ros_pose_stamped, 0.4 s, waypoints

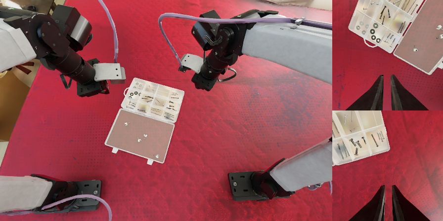R 331 -132 132, 14 8 -99, 82 -57 7, 10. L 308 190 156, 11 -19 -98, -98 -18 -7, 10. Camera 50 12 562, 40 -4 -92, -5 -100 2
right_pose: {position: {x: 0.3313, y: -0.1324, z: 0.1324}, orientation: {x: -0.883, y: -0.463, z: -0.080, w: 0.004}}
right_gripper: {position: 0.0096}
left_pose: {position: {x: 0.3079, y: 0.1896, z: 0.1562}, orientation: {x: 0.760, y: -0.640, z: 0.104, w: 0.040}}
left_gripper: {position: 0.0100}

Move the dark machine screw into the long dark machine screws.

right_pose: {position: {x: 0.3450, y: -0.0817, z: 0.0957}, orientation: {x: -0.815, y: -0.578, z: -0.030, w: -0.001}}
right_gripper: {position: 0.0097}
left_pose: {position: {x: 0.3054, y: 0.2710, z: 0.1794}, orientation: {x: 0.747, y: -0.656, z: 0.100, w: 0.047}}
left_gripper: {position: 0.0091}
